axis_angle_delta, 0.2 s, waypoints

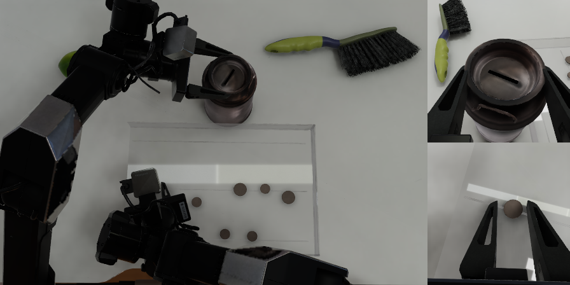R 232 122 21, 69 18 -71, 25 -97 -1, 29. L 406 -7 151, -10 -96 -26, -99 10 0, 67. Camera 103 1 876, 25 1 -97, 0 -100 -1

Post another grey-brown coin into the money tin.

right position: 0.0 -0.1 -0.7; rotation: -0.61 -0.55 0.57 0.1; gripper: 2.8
left rotation: 0.29 -0.94 0.20 0.1; gripper: 6.0
